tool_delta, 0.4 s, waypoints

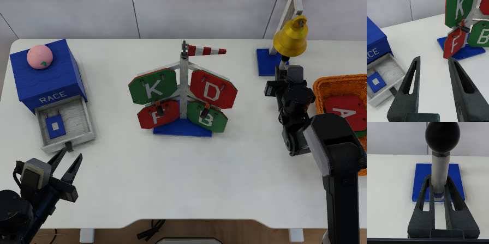R 279 941 534, -3 21 98, 100 0 3, 13. L -238 763 220, 37 26 89, 93 0 -38, 34. Camera 1035, 0 93 36, 100 0 0

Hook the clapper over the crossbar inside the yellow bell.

R527503506500509500487 L500500500500500500501
